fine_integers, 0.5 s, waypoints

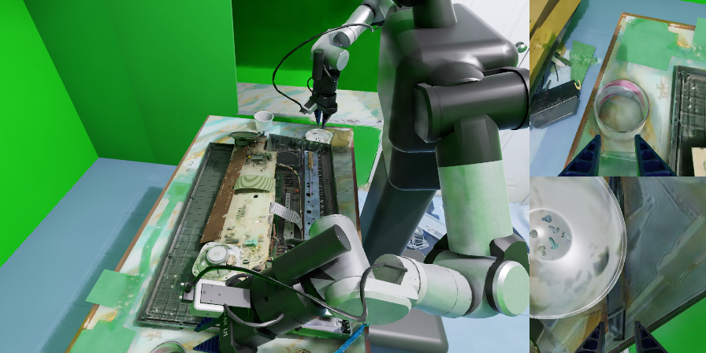R 192 -355 28, 0 0 -100, 77 -64 0, 23. L 390 543 169, 76 20 -62, 26 -97 0, 27. Camera 253 709 702, 11 -73 -68, -99 -16 0
19206,-35476,2845,-28439,-13330,-20,2293,38960,54348,16851,-27015,-3566,-13162,2718

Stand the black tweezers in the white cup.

19078,-35531,1284,-28472,-13211,-2,0,38967,54350,16840,-27008,-3543,-13164,2814
